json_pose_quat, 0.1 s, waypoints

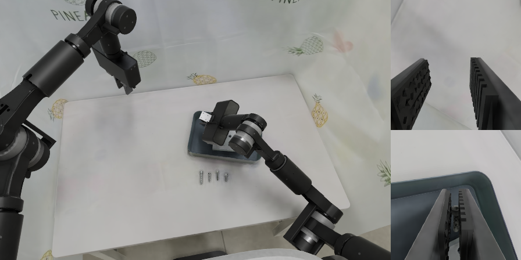R 587 -83 97, 54 37 -75, 78 -55 29, 6. L 659 159 260, 0 0 -100, -76 -65 0, 30. Camera 73 37 943, 50 -9 -86, -17 -99 0
{"right": {"position": [0.587, -0.083, 0.097], "rotation": [0.026, -0.807, -0.475, -0.349], "gripper": 0.006}, "left": {"position": [0.659, 0.159, 0.260], "rotation": [0.001, -0.908, 0.419, 0.000], "gripper": 0.030}}

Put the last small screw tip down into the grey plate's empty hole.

{"right": {"position": [0.548, -0.122, 0.091], "rotation": [0.113, -0.784, -0.369, -0.486], "gripper": 0.002}, "left": {"rotation": [0.001, -0.907, 0.421, -0.001], "gripper": 0.029}}
